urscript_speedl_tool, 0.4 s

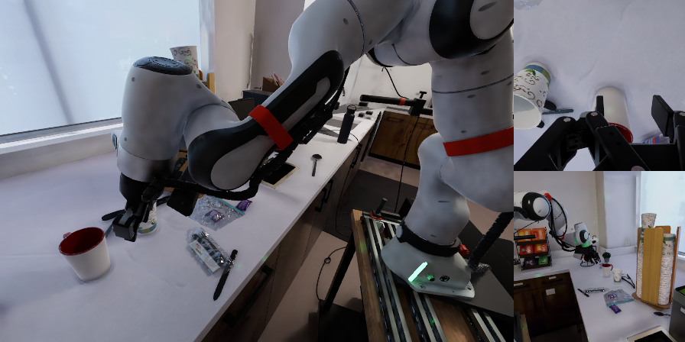R -231 341 338, -31 95 8, -3 7 -100, 51. Camera 520, 4 47 88, 100 -8 0

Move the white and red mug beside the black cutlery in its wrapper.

speedl(in_tool([-0.092, 0.030, 0.057, -0.01, -0.14, -0.05]), a=5)
rq_move(109)
